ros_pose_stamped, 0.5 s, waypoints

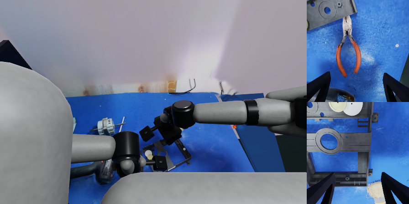R 393 6 79, 0 0 -100, 89 45 0, 63. L 241 127 68, 0 0 -100, -99 -13 0, 72. Base. Camera 62 61 643, 69 0 -73, 0 -100 0
right_pose: {position: {x: 0.3928, y: 0.0064, z: 0.0786}, orientation: {x: 0.523, y: 0.853, z: -0.001, w: 0.002}}
right_gripper: {position: 0.0632}
left_pose: {position: {x: 0.2405, y: 0.1266, z: 0.0676}, orientation: {x: -0.751, y: 0.660, z: 0.001, w: 0.001}}
left_gripper: {position: 0.0715}
base: {forward: 0.0000, left: 0.0000, turn_left: 0.000}

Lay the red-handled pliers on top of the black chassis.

right_pose: {position: {x: 0.3921, y: 0.0068, z: 0.0787}, orientation: {x: 0.525, y: 0.851, z: 0.001, w: -0.001}}
right_gripper: {position: 0.0619}
left_pose: {position: {x: 0.2406, y: 0.1267, z: 0.0676}, orientation: {x: -0.752, y: 0.659, z: -0.004, w: -0.001}}
left_gripper: {position: 0.0716}
base: {forward: 0.0079, left: 0.0000, turn_left: -0.001}
